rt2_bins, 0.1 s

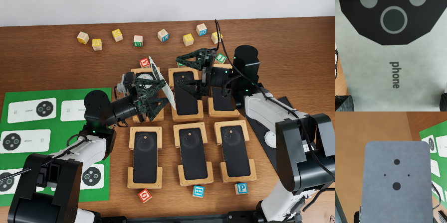R 411 -26 208, 27 95 -14, -26 -7 -96, 99. L 343 27 221, 38 -92 -1, 25 9 97, 73. Camera 17 32 916, 36 -2 -93, -4 -100 0

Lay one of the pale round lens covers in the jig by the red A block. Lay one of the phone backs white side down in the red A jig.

0 122 137 128 129 129 134 2 128 128 128 128 128 128 98
